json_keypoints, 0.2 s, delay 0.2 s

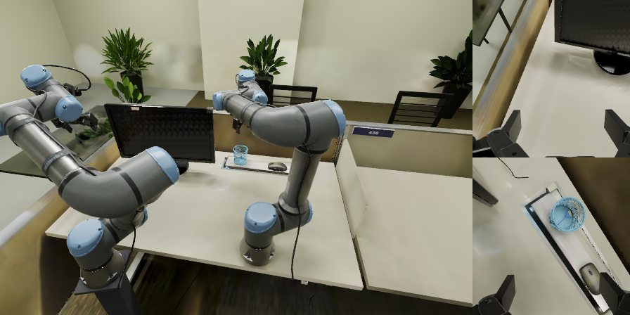R 525 -334 303, 22 -2 -98, 61 -78 15, 88. L 377 369 429, 49 0 -87, 0 -100 -1, 88. Camera -603 -123 921, 81 -12 -57, -15 -99 0
{"right": {"points": [498.5, -332.2, 420.2, 492.3, -292.3, 295.1, 557.8, -376.0, 311.4]}, "left": {"points": [318.8, 368.2, 534.2, 377.2, 315.0, 429.0, 377.5, 422.6, 429.8]}}

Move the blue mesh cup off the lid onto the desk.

{"right": {"points": [579.1, -321.7, 309.2, 540.4, -296.5, 186.1, 634.3, -348.5, 192.9]}}
